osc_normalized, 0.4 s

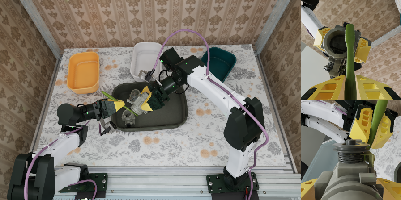R 222 42 287, -47 83 -28, 77 24 -59, 59. L 229 123 270, 19 -98 11, 61 3 -79, 12. Camera -154 -19 956, 50 4 -86, 1 -100 -5

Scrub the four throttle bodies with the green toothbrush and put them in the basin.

[0.000, 0.000, 0.000, 0.000, 0.000, 0.000, 0.62, -0.136, 0.007, 0.165, -0.025, -0.190, -0.016, 1.00]
